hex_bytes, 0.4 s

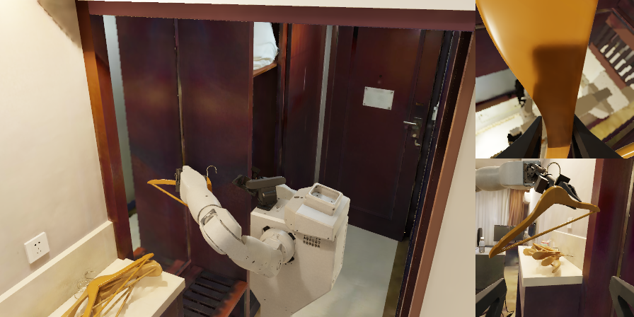R 14 979 1867, -63 -33 -71, -72 -10 68, 89. L -256 852 1658, -20 54 82, 3 84 -55, 25. Base. Head -43 18. Camera 1196, 0 40 91, 100 0 0

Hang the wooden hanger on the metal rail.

6D88338B78EEB35A8E020AD14F4A5AA7BA0BA2FFFF800800800800800
